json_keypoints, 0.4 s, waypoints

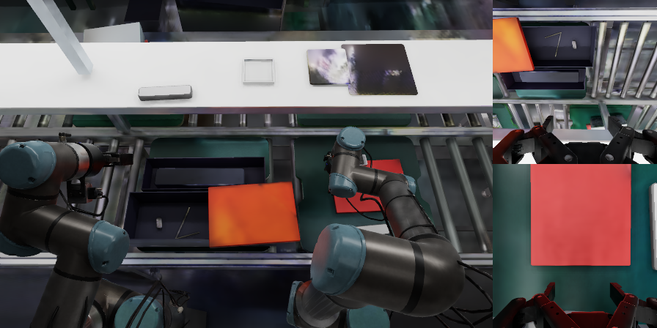R 464 -282 72, 0 0 -100, -100 -5 0, 86. L 369 361 440, 49 -1 -87, 0 100 -1, 88. Camera -6 0 1153, 45 2 -89, 1 -100 -2
{"right": {"points": [463.9, -281.4, 191.5, 517.5, -279.3, 71.7, 411.4, -284.2, 71.3]}, "left": {"points": [309.4, 361.4, 544.8, 368.9, 414.4, 440.1, 368.7, 306.9, 440.8]}}

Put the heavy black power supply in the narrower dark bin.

{"right": {"points": [464.0, -287.1, 126.8, 516.8, -284.7, 6.7, 410.8, -289.6, 6.9]}}
